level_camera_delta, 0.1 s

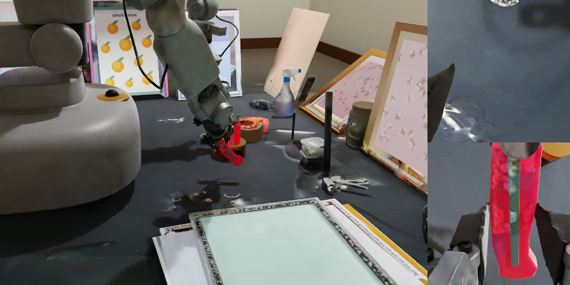R 25 488 1168, 13 70 71, 77 -51 37, 29. L -54 398 1496, -8 100 3, -62 -2 -79, 80. Camera 600, 0 38 93, 100 0 0

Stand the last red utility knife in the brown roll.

R491495514512513508471 L500500500500500500501
